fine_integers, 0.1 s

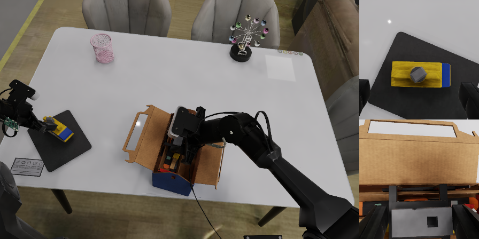R 313 5 197, 24 54 -81, 96 -23 13, 59. L 383 442 125, 40 -23 -89, -51 -86 0, 89. Camera 6 47 814, 51 -6 -86, 3 -100 9
31280,521,19718,-21247,-17473,-7996,5900,38323,44174,12470,28326,-7727,6904,8894

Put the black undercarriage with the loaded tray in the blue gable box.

31613,642,17467,-21400,-17644,-7276,4858,38317,44173,12467,28321,-7724,6905,9000
